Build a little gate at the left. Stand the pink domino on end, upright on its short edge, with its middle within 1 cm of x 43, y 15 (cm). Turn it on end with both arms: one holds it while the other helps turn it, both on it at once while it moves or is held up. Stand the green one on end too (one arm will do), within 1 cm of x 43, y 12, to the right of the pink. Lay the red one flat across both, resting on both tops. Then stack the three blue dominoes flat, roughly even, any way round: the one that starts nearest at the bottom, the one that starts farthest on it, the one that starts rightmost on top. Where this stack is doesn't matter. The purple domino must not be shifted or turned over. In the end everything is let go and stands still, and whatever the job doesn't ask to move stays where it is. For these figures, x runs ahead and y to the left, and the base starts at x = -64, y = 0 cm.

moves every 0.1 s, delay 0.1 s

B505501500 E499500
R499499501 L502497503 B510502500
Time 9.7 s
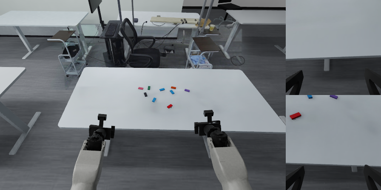C546 R595681364510560579599486498089e583652213 L448687361494563577599512498089e455653211 E500547

R499498501 L502497503 B514503500
L501498502 B518504500
B519505500
B519505500
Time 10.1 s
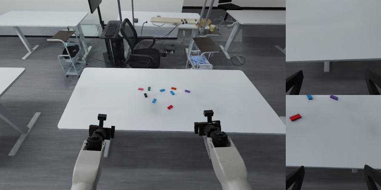C546 R589681365510560579599486498089e578653213 L442687362494563577599512498089e450653211 E500547

B519505500
B519505500
B519505500
B519505500
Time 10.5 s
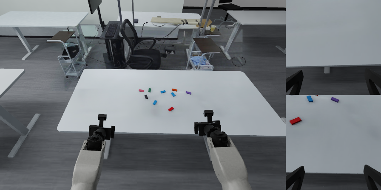C547 R590683363510560579599486499089e580654211 L443689359493563577599512498089e452654208 E500547

B519505500
B519505500
B520505500
B520505500
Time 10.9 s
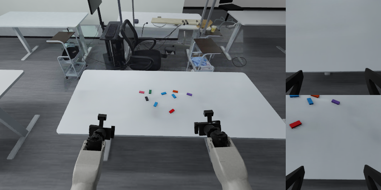C547 R591681362509560580599486499089e582652210 L444687357493563577599512499089e454653206 E500547

B520505500
B519505500
B519505500
B519505500
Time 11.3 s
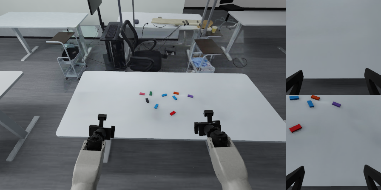C547 R591677363510560579599486498089e580648211 L443683359494563577599512498089e452649208 E500547

B519505500
B519505500
B519506500
B519506500
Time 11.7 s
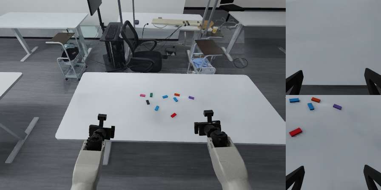C547 R589681363510560579599486498089e578653212 L442687360494563577599512497089e450653210 E500547

B520505500
B520505500
B520505500
B519505500
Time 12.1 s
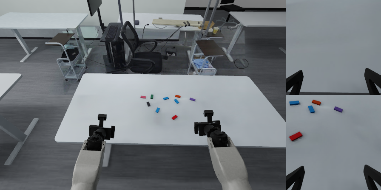C546 R590683361511560579599486497089e578655210 L443689359495563577599512497089e450655209 E500547

B519505500
B519505500
B519505500
B519505500
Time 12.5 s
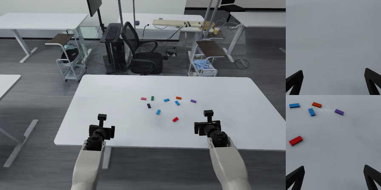C546 R592680363511560579599486498089e580652211 L444686360494563577599512497089e452652209 E500547

B519505500
B519505500
B519505500
B520505500
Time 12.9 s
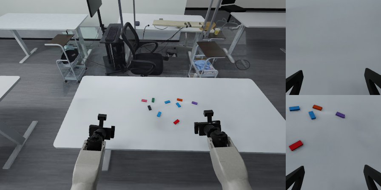C547 R588683363510560579599486498089e576654212 L441689360494563577599512497089e448655210 E500547

B520505500
B520505500
B519505500
B519505500
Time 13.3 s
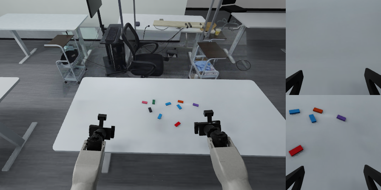C548 R591685361510560579599486498089e580657209 L444691358494563577599512498089e452657207 E500547

B519505500
B519505500
B519505500
B519505500
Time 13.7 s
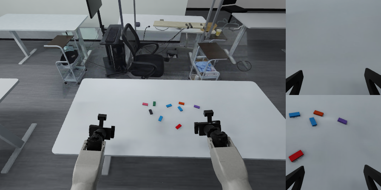C547 R589682364510560579599486498089e578654212 L442688360494563577599512498089e450654209 E500547

B519505500
B520505500
B520505500
B520505500
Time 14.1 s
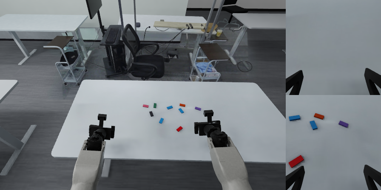C546 R589680366511560579599486498089e577652214 L442686363494563577599512497089e449652213 E500547

B519506500
B519506500
B519505500
B519505500
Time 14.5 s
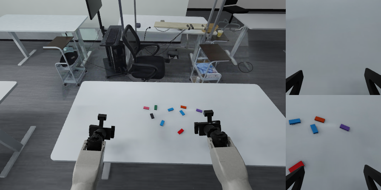C546 R590678364510560579599486498089e579649213 L443684361494563577599512498089e451649210 E500547

B519505500
B519505500
B519505500
B519505500
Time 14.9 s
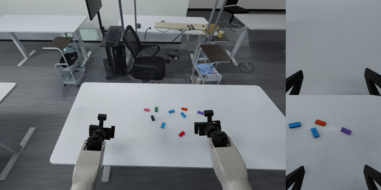C547 R588682369509560580599486500089e580654217 L441688363492563577599512500089e452654212 E500547

B520505500
B520505500
B520505500
B520505500
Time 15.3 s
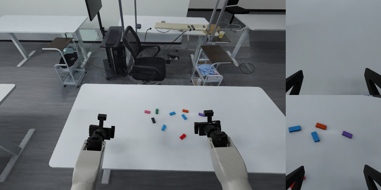C548 R593685363510560579599486498089e582656211 L446691360494563577599512498089e454656209 E500547

B519505500
B519505500
B519505500
B519505500
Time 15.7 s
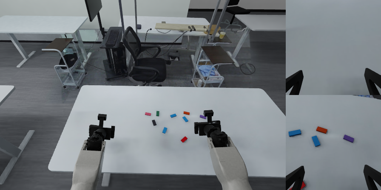C547 R590681361510560579599486498089e579653209 L443687357494563577599512498089e451653206 E500547

B519505500
B519505500
B519505500
B520505500
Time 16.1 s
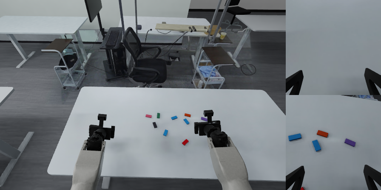C547 R591682365510560579599486498089e580653213 L443688361494563577599512498089e452653211 E500547

B520505500
B520505500
B519505500
B519505500
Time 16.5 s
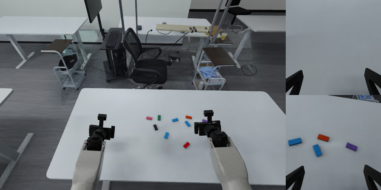C547 R586684366510560579599486498089e576655214 L439690362494563577599512498089e448656211 E500547

B519505500
B519505500
B519505500
B519505500
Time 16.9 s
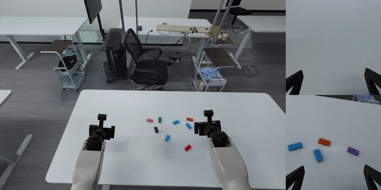C547 R589684369510560579599486499089e579656217 L442690364493563577599512499089e451656213 E500547

B519505500
B519505500
B520506500
B520506500
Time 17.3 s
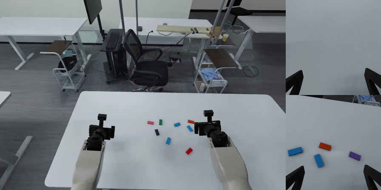C546 R596681368509560580599486500089e588652216 L449686361492563577599512500089e460652211 E500547

B520505500
B519505500
B519505500
B519505500
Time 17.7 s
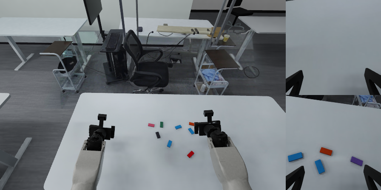C547 R585683367509560580599486499089e576655215 L438689361493563577599512499089e448655211 E500547

B519505500
B519505500
B519505500
B519505500
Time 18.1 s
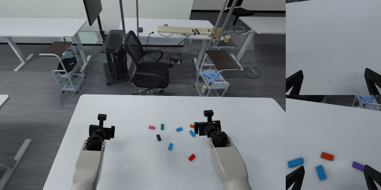C547 R587681360510560579599486499089e577653209 L440687356493563577599512499089e449653205 E500547

B520505500
B520505500
B520505500
B520505500
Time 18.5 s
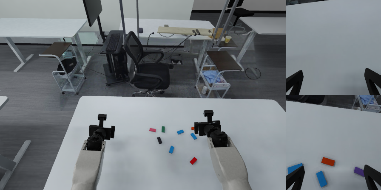C547 R592679360511560579599486497089e580650209 L444685358494563577599512497089e451651207 E500547

B519505500
B519505500
B519505500
B519505500
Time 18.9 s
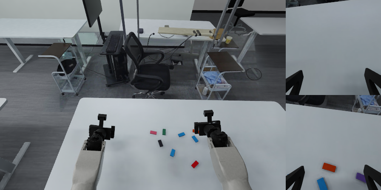C547 R591683363509560580599486499089e582654211 L444689358493563577599512499089e454655208 E500547

B519505500
B519505500
B519505500
B519505500
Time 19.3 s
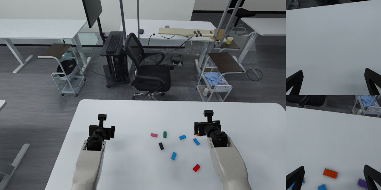C547 R586678361511560579599486497089e573650210 L439684359495563577599512497089e445650208 E500547

B519505500
B520505500
B520505500
B520505500
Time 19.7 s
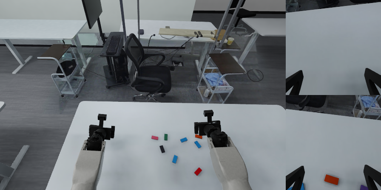C547 R591681365510560579599486498089e580652214 L444687362494563577599512498089e452653211 E500547

B520506500
B514505500
B509503500
B505502500
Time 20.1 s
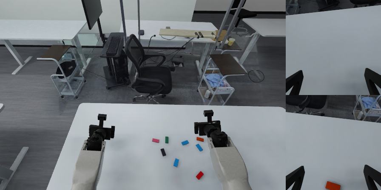C547 R594684366510560579599486499089e584656214 L447690361493563577599512498089e456656210 E500547

hold
hold
hold
hold
R495501499499497500460
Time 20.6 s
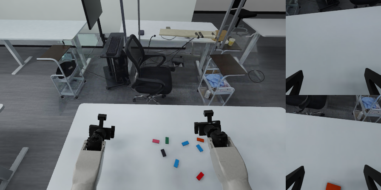C547 R595684365510560579599486499089e585655213 L447690361493563577599512498089e456656210 E500547

R491501499498495501460
R472507496493484501470
R458513493488475500490
R449521491485468498500
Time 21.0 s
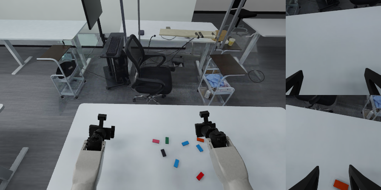C547 R585687363496565575598488515044e590655214 L447690361493563577599512498089e456656210 E500547

R452522495485467496500
R450527495484465493500
R447528495485464492500e541476560
R448528497486464489500e527475567
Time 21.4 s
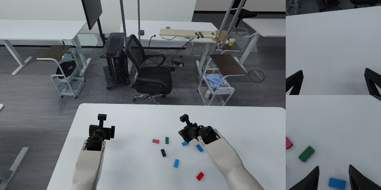C547 R559699357467581548578494563044e608649228 L447690361493563577599512498089e456656210 E500547

R442530497486461488500e513474576
R442532496487461486500e499475577
R440535495487460485500e487475579
R447533497489463485500e480478572
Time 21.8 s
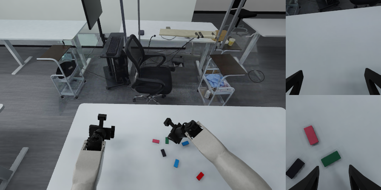C547 R542708354462589525552498586044e611643245 L447690361493563577599512498089e456656210 E500547

R453530499491467486500e474480565
R464523501494475489500e475485550
R476515504496483492500e479489536
R488504508499492496500
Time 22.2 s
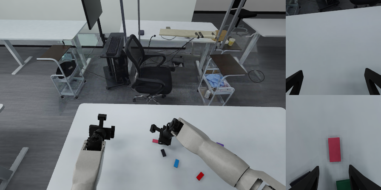C547 R529718351469595506523501597044e606639259 L447690361493563577599512498089e456656210 E500547

R498498508
R504500503
R504503500
R503502500
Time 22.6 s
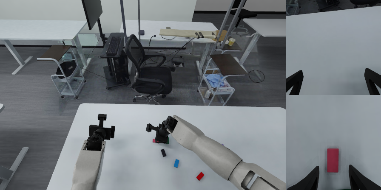C547 R527716354469595506521500598044e603638263 L447690361493563577599512498089e456656210 E500547

hold
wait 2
R500504499
R500506499
R500512498
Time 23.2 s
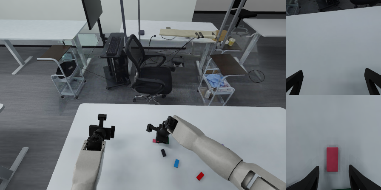C547 R528718354470595506521500598044e602638263 L447690361493563577599512498089e456656210 E500547

R499516498
R497513498
R496508498
R497504500
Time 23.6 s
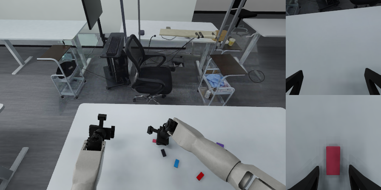C547 R529722353470595506521501598044e601639263 L447690361493563577599512498089e456656210 E500547

R498503501
R499503500
R498503500
R498503500 L502500500500501500460
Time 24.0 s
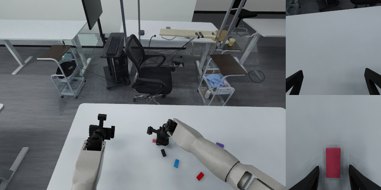C547 R529724354470595506521500598044e600639263 L447690361493563577599512498089e456656210 E500547

R498503500 L503500500501503500460
R498502501501501500469 L514501498505512498464
R498501501501501500469 L523501497508521498484
R499502502502500500481 L531506493509529497500
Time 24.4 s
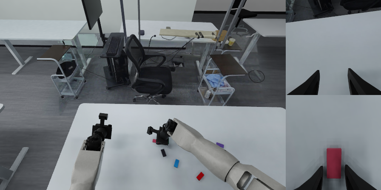C547 R528724352469595504522503598020e600639263 L455687363508556582598510483038e450655210 E500547

R500501505503500499495 L533511491510534496500
R500501505503500499495 L534511492510535494500
R501501504502501499494 L533510493510535493500
R500497504502501500504 L535507497509535491500
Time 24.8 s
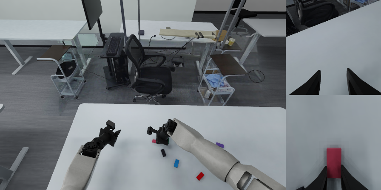C547 R528724353469595505522502598020e600639262 L472693356554543573579505438038e435652212 E500547

R500494504 L535502500508535489500
R493478501502498508500 L533502502506532489500
R492481499501497508500 L518500505504518494500
R491474498501497512500 L518501505503517494500
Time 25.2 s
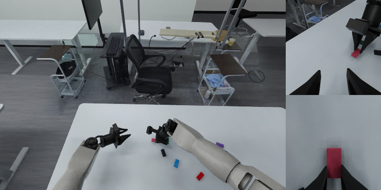C547 R526720353464593507520500598020e601639262 L485695355584528547548503412038e431649225 E500547

R495483498500498508500 L516499501502515494500
R487475496500496518500 L523508498500519493500
R478466497501494527500 L527503500501521491500
R485478495500496518500 L523499504501516493500
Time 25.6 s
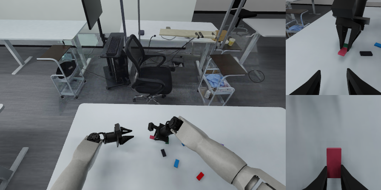C547 R520708354441580507514502599020e604640259 L493698351596518520520500402038e435647239 E500547

R488489494499496514500 L519496508501512494500
R482487495499494520500 L520498503501514494500
R481490494498494520500 L514504501500511496500
R487498496498496514500 L513501502500507497500
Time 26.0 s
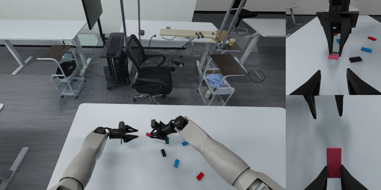C547 R516703353425566503508504600020e604641257 L499697353599511504504500400038e442645252 E500547

R491499497499498508500e488505498 L508497504500503498500
R494498498499499505500e491504497 L504500501
R496499497
R497498498 L501502498e496498502
